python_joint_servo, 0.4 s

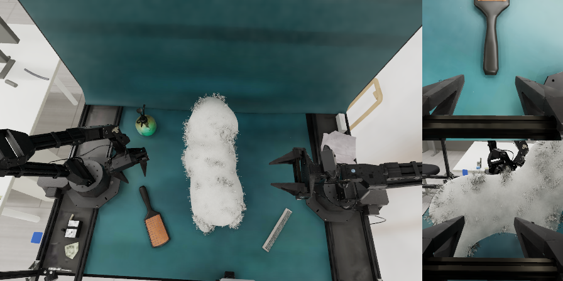R joints 1 -55 70 0 -13 -1, -10 -182 284, -3 100 -6, 100 3 1, 56. L joints 44 -23 63 -38 67 127, 9 291 88, -52 -27 -81, -47 88 1, 56. Camera -256 8 1010, 43 1 -90, 5 -100 2
right.servo_j([0.019, -0.953, 1.228, 0.007, -0.220, -0.009])
right.gripper.move(0.056)
left.servo_j([0.774, -0.399, 1.105, -0.661, 1.173, 2.218])
left.gripper.move(0.056)

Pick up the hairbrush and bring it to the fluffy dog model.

left.servo_j([0.734, -0.327, 1.150, -0.718, 1.064, 2.277])
left.gripper.move(0.051)
